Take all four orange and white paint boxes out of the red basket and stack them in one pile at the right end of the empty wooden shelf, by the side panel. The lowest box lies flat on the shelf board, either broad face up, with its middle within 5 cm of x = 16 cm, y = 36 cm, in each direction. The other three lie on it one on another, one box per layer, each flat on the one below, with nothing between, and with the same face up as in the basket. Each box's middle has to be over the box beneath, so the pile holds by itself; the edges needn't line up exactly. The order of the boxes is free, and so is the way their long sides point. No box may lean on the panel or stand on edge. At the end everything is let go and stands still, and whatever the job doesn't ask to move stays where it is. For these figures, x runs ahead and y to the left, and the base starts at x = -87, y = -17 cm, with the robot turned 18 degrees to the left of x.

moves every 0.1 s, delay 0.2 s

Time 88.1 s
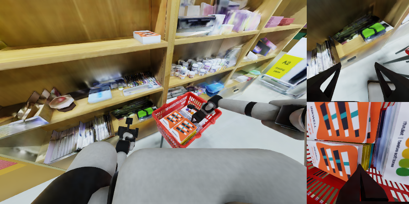C545 R577655348466594498575529559000e608552287 L457659339488565575598520499089e466607221

R480469481502486502500
R479469480503482502500
R478471479503482502500
R475471477503482502500
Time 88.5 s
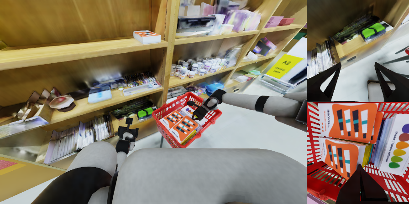C545 R575643346470595501569521569000e612543284 L457659339488565575598520499089e466607221

R474472477503482501500
R471472475503481501500e506482488
R469473473503481501500e505484488
R467476470502482500500
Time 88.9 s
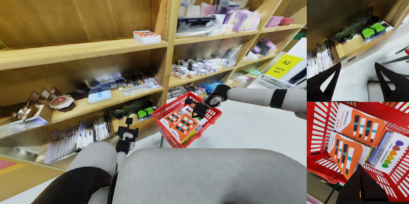C545 R570630343475597504551510586000e614533280 L457659339488565575598520499089e466607221

R467479469502482498500
R465483467501482498500
R465486466501483498500
R476494473499489500500
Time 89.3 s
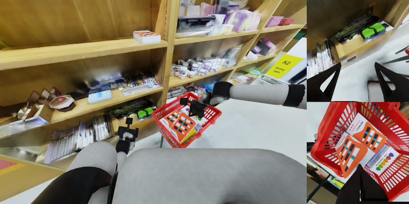C545 R559619337478597508528498596000e615526276 L457659339488565575598520499089e466607221

R475497472499488499500
R473498470500484497500
R475499473498488499500
R478502474497488499500
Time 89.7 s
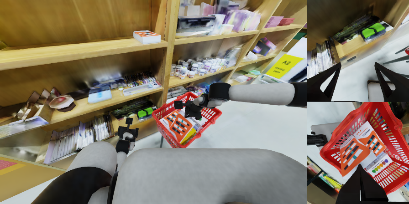C545 R551614331482598512510490599000e614523276 L457659339488565575598520499089e466607221

R482503475499487497500
R483503475497489498500
R484504476496488498500
R489506480498486497500e490489506
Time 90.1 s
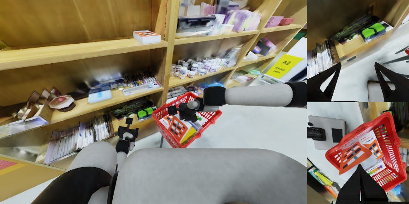C545 R543613326483598513494485599000e612522278 L457659339488565575598520499089e466607221

R492506482497489498500e492489504
R498497488499488498500
R504489493502485497500
R504487493502482496500
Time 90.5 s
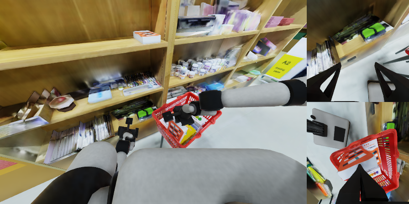C545 R536613321483598511474484595000e609518280 L457659339488565575598520499089e466607221

R500488493501481496500
R500495491502466494525
R502500493504451493525e493479492
R508503497506446492540e492483496
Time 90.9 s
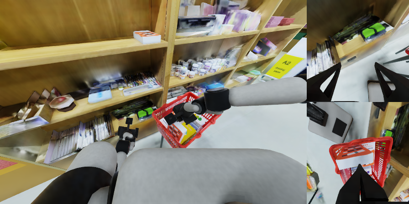C545 R536608320484598513446480582003e608511276 L457659339488565575598520499089e466607221

R507501499507446492529
R504502496507445492535
R504503497507445492522
R503503497507445492511
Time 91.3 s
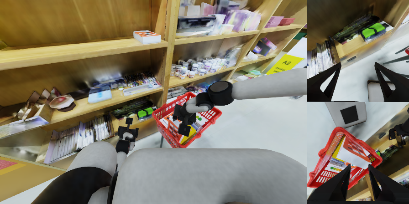C545 R537608319484598511406481527046e605506275 L457659339488565575598520499089e466607221

R502501498507446493500
R501501498504469496500e496503509
R502501499500492498500e501504503
R504503497
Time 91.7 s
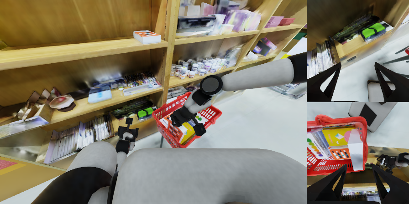C545 R537608319485598511417493444068e600504281 L457659339488565575598520499089e466607221

R505504495
R504504496
R504504496
R504504496
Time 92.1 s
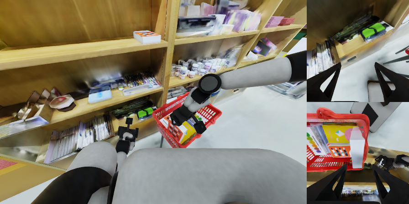C545 R537607320484598511419494441068e600505281 L457659339488565575598520499089e466607221

R504503496
R504503496
R504503496
R504503496
R504503496
R503503497
R502502498
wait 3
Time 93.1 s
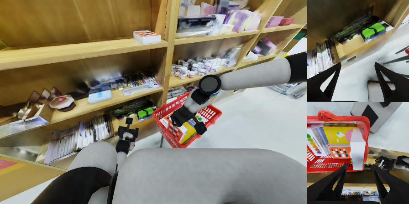C545 R537608320485598511419494441068e600505282 L457659339488565575598520499089e466607221

R502509498500500498500
R502517497499499497500
R502520497499499497500
R500514502501499498500
R500510503
R500508504
